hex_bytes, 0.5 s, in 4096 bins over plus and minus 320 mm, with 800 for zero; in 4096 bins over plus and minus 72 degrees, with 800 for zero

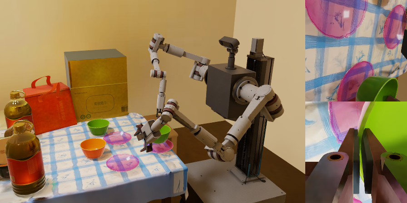R 34 767 1665, -12 96 -26, 5 -25 -97, 3. L -69 698 1305, -40 70 59, -38 -71 59, 78. Base. Camera 905, 0 34 94, 100 0 0

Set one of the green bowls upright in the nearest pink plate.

81E7DB8A67FE7FE804FFF800800800800800800000800800800
